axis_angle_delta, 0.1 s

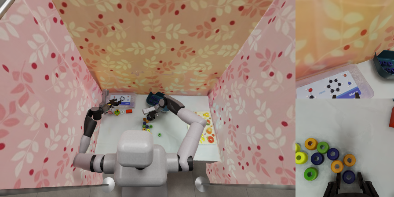R 423 -48 19, -17 48 -86, 94 34 0, 36. L 532 217 149, 68 -47 -56, -43 -88 20, 41. Camera -90 -34 1338, 47 0 -88, -1 -100 0

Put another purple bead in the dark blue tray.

right position: -0.1 0.0 0.0; rotation: 0.43 0.69 0.58 0.1; gripper: 3.4
left position: 0.0 0.0 0.0; rotation: 0.96 0.20 0.21 0.1; gripper: 4.2
